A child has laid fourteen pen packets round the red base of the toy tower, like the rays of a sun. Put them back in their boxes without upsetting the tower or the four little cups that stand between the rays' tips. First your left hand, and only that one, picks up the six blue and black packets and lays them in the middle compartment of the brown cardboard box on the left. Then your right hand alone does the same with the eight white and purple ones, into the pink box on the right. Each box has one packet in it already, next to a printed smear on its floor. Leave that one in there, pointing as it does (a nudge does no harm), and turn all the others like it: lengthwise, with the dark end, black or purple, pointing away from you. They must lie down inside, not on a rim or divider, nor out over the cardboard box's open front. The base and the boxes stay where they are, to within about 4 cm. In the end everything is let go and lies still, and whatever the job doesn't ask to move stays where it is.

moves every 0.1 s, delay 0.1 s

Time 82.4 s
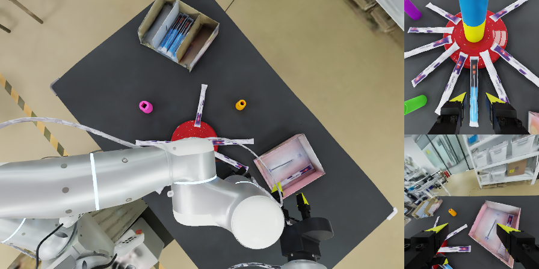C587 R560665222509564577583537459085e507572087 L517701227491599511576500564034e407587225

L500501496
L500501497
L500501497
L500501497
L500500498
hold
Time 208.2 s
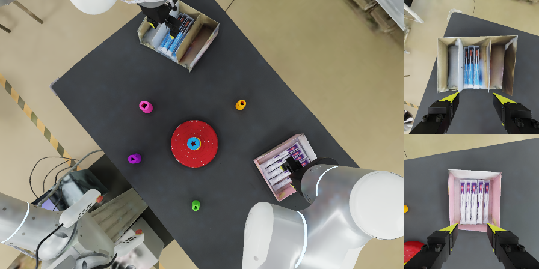C587 R566680230500600500552501414058e509581123 L469678345500600500586500449059e364578286

R497496495
R497496495
R498495494
R499496496
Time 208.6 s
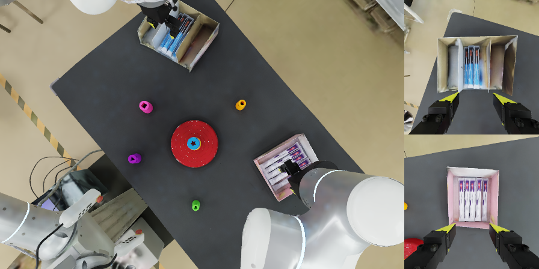C587 R565679228500600500552500415059e509580120 L469678345500600500586500449059e364578286

R500497499
hold
hold
hold
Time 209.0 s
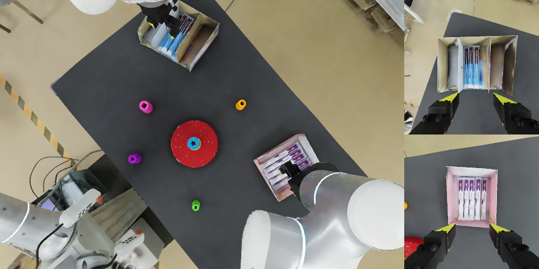C587 R565679227500600500552500415059e508580119 L469678345500600500586500449059e364578286

hold
hold
hold
hold
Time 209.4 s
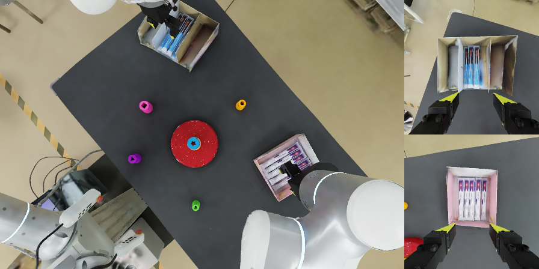C587 R565678227501600500552500415059e508579119 L469678345500600500586500449059e364578286

hold
hold
hold
hold
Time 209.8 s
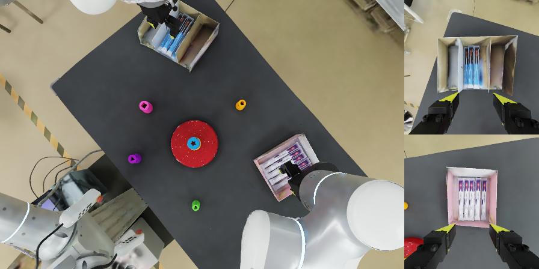C587 R565678227501600500552500415059e508579119 L469678345500600500586500449059e364578286

hold
hold
hold
hold
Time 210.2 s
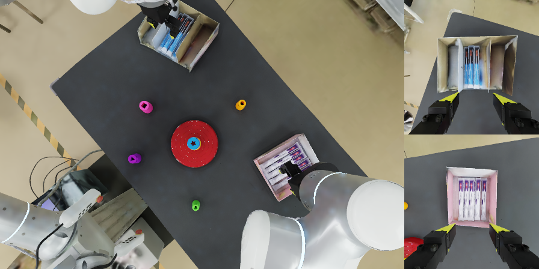C587 R565678227501600500552500414059e508579119 L469678345500600500586500449059e364578286

done
